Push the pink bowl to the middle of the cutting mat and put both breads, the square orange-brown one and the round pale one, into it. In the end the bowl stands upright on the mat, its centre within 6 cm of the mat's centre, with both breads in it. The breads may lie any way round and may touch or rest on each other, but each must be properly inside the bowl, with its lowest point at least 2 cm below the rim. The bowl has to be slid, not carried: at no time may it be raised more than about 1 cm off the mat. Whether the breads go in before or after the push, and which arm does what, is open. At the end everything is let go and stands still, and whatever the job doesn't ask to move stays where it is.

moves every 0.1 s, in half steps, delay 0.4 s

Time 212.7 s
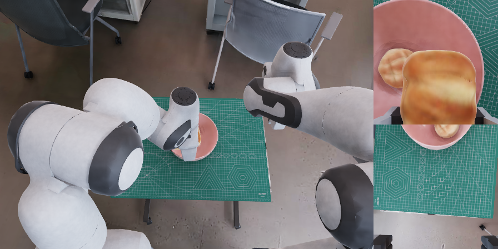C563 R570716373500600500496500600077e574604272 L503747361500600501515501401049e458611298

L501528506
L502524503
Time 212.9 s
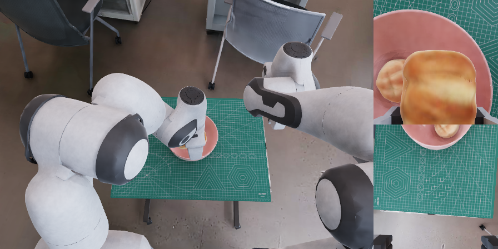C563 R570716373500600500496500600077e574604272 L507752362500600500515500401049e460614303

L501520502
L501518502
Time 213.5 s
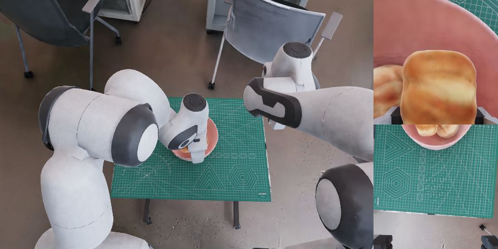C563 R570716373500600500496500600077e574604272 L508760363500600500515500401049e462620310

L501514502
L501508502
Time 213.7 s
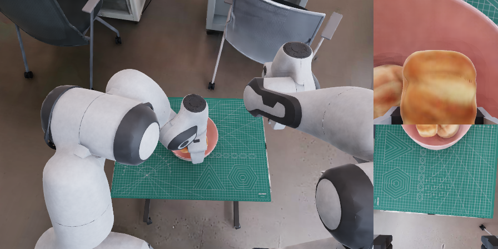C563 R570716373500600500496500600077e574604272 L508762363500600500515500401049e463620311

hold
hold
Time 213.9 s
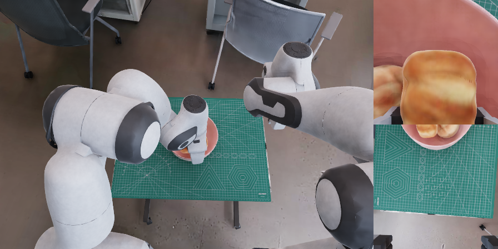C563 R570716373500600500496500600077e574604272 L508763363500600500515500401049e463621312

hold
hold
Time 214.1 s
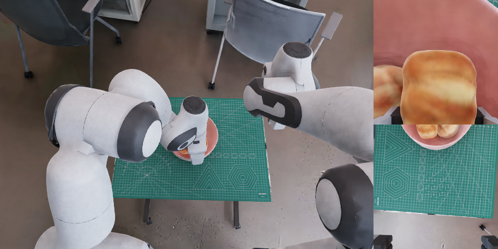C563 R570716373500600500496500600077e574604272 L508764363500600500515500401049e464622313

L500500500500500500519
L500500500500500500519
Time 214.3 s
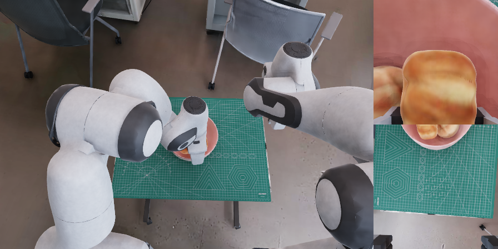C563 R570716373500600500496500600077e574604272 L508764363500600500515500401049e464622313

L500474500500500500512
L500448500
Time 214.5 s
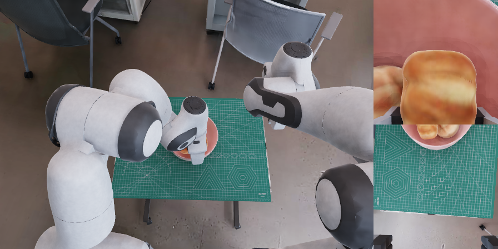C563 R570716373500600500496500600077e574604272 L508764363500600500515500401049e464622313

L498414497
L497402495
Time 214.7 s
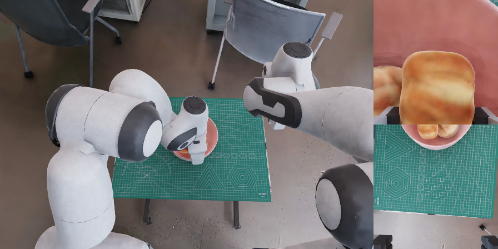C563 R570716373500600500496500600077e574604272 L508764363500600500515500401070e464622312

L499402494
L500408496
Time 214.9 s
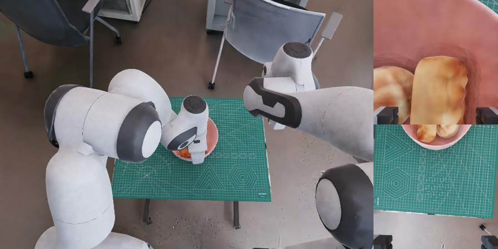C563 R570716373500600500496500600077e574604272 L508759364500600501515501401068e462619309

L500426496
L500440496
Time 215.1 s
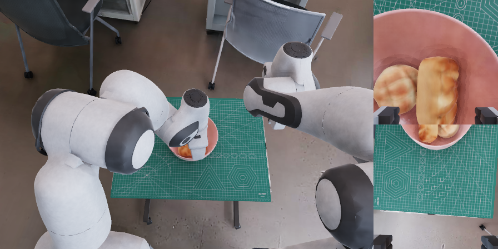C563 R570716373500600500496500600077e574604272 L508749364500600501515501401068e460614301

L500472496
L501494497
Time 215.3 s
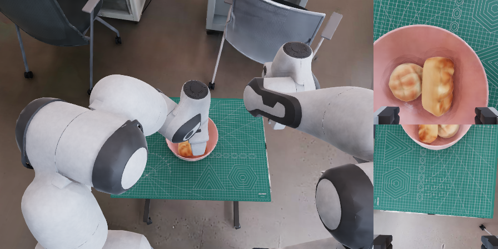C563 R570716373500600500496500600077e574604272 L508739364500600501515501401068e459609293

L499506498
hold
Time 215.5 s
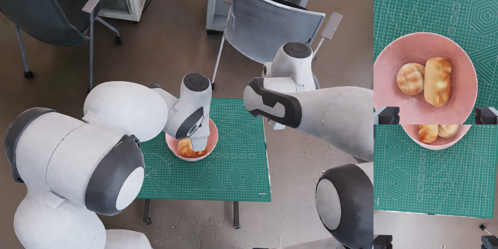C563 R570716373500600500496500600077e574604272 L508732364500600501515501401068e459607287

hold
hold
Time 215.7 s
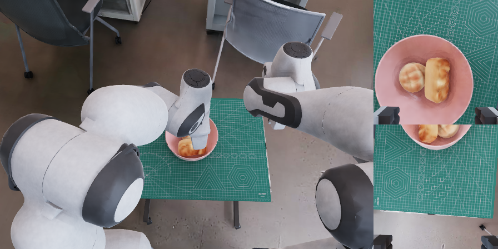C563 R570716373500600500496500600077e574604272 L508731363499600501515501401068e459606286

hold
hold
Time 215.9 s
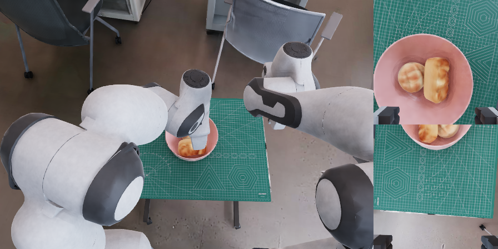C563 R570716373500600500496500600077e574604272 L508731363500600501515501401068e459606286

hold
hold
hold
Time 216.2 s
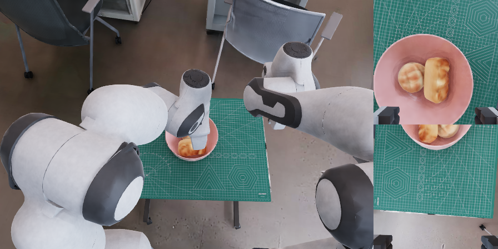C563 R570716373500600500496500600077e574604272 L508731363500600501515501401068e459606286

hold
hold
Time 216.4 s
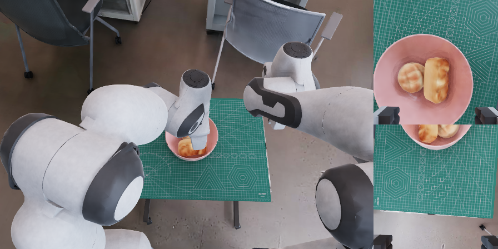C563 R570716373500600500496500600077e574604272 L508731363500600501515501401068e459606286

hold
hold
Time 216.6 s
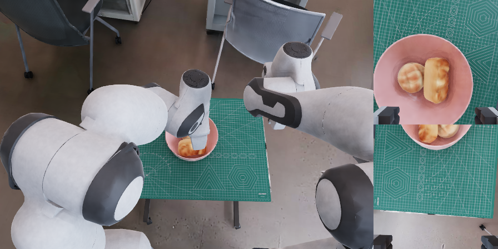C563 R570716373500600500496500600077e574604272 L508731363500600500515500401068e459606286

hold
hold
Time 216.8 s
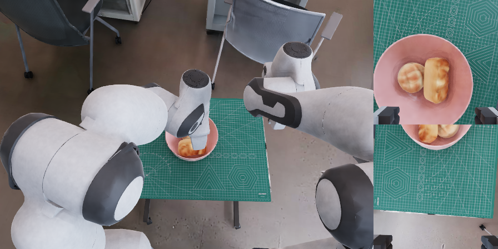C563 R570716373500600500496500600077e574604272 L508731363500600500515500401068e459606286

done
